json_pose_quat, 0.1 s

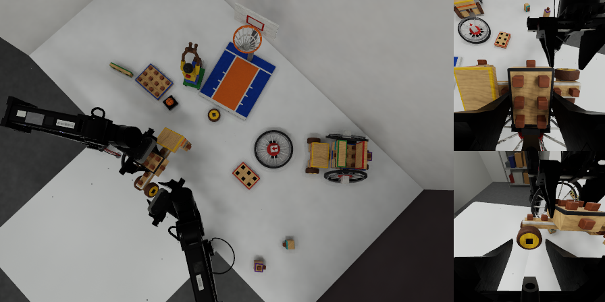R 53 -31 192, -25 78 -57, 97 24 -9, 64. L 118 50 202, 6 -62 -78, -97 -22 11, 63. Camera 244 -179 1233, 8 7 -99, 71 -70 0
{"right": {"position": [0.053, -0.031, 0.192], "rotation": [0.389, -0.563, -0.684, -0.254], "gripper": 0.064}, "left": {"position": [0.118, 0.050, 0.202], "rotation": [0.242, 0.750, -0.574, 0.224], "gripper": 0.063}}

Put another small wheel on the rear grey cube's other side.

{"right": {"position": [0.054, -0.031, 0.193], "rotation": [0.389, -0.563, -0.682, -0.256]}, "left": {"position": [0.119, 0.048, 0.204], "rotation": [0.245, 0.748, -0.573, 0.225], "gripper": 0.022}}
